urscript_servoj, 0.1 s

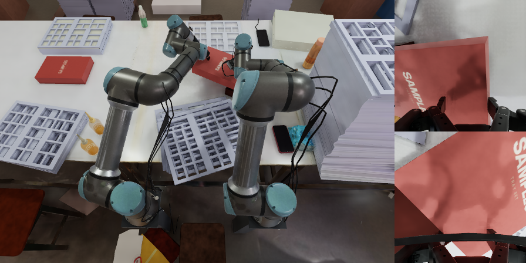R joints 87 -57 89 -148 -99 57, 775 -235 117, 43 -19 -88, 82 50 29, 72. L joints 71 -34 48 -125 -116 10, 865 -9 116, 16 -51 -84, 59 73 -33, 72. Camera -171 19 984, 51 1 -86, 1 -100 -1
servoj([1.5169, -0.9930, 1.5498, -2.5863, -1.7361, 0.9904]) # right
rq_move(47) # right
servoj([1.2323, -0.5934, 0.8372, -2.1776, -2.0172, 0.1768]) # left
rq_move(46) # left

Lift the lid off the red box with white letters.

servoj([1.5523, -0.9638, 1.4964, -2.5592, -1.7475, 1.0221]) # right
servoj([1.2579, -0.5708, 0.7821, -2.1295, -2.0291, 0.2124]) # left
rq_move(47) # left
